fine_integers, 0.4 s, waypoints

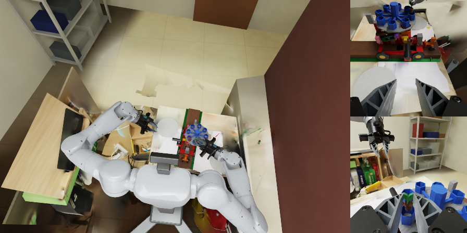R 325 -151 197, 55 79 -26, 82 -57 1, 12. L 369 109 191, -6 -71 -70, -100 9 0, 28. Camera -155 -47 1355, 48 3 -88, 10 -99 2
32500,-15079,19692,-18783,-9994,-14504,1211,36899,10881,19086,16717,-18219,6976,2802

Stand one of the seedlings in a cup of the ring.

32490,-15079,19113,-18787,-10008,-14496,782,36880,10876,19067,16712,-18237,6984,2835
